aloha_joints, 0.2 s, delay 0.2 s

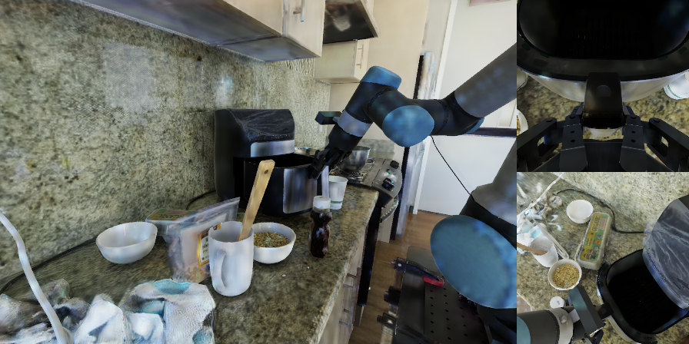R joints -223 -102 140 -157 -79 -20, 434 -158 178, 48 -18 -86, -35 -94 0, 35. Camera 212 534 357, 52 -82 -25, -84 -54 1
[-3.898, -1.786, 2.446, -2.735, -1.371, -0.351, 0.41]

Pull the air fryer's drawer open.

[-3.941, -1.797, 2.570, -2.912, -1.325, -0.373, 0.23]
